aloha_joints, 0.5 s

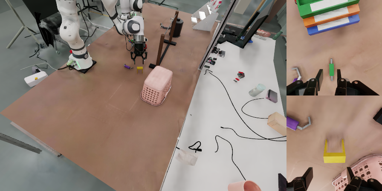R joints 35 13 -4 -135 -49 136 -51, 475 -355 106, 28 -45 -85, 85 53 0, 70. L joints -51 16 -21 -141 48 160 -83, 148 41 68, 20 -12 -97, -52 -85 0, 30. Camera 861 -1149 871, -22 54 -81, 89 44 6
[-0.886, 0.283, -0.374, -2.457, 0.832, 2.788, -1.451, 0.35, 0.604, 0.224, -0.071, -2.355, -0.857, 2.382, -0.893, 0.80]

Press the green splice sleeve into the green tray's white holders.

[-0.962, 0.404, -0.274, -2.399, 1.002, 2.828, -1.622, 0.34, 0.604, 0.227, -0.072, -2.352, -0.857, 2.382, -0.893, 0.80]
